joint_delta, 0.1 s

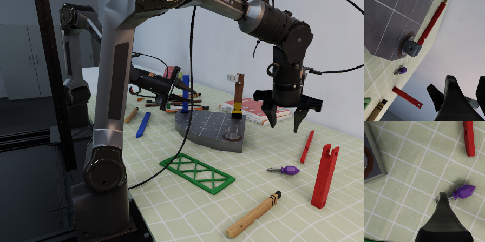R joints -8 102 -80 20 53 -47, 424 -300 130, 33 16 -93, 44 -90 0, 45. L joints -55 96 -44 -34 -34 -92, 316 -25 148, 79 -53 -32, 46 16 87, 23. Camera -46 -676 337, 42 84 -34, 89 -45 0

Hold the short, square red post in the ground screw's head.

R443471529538468457501
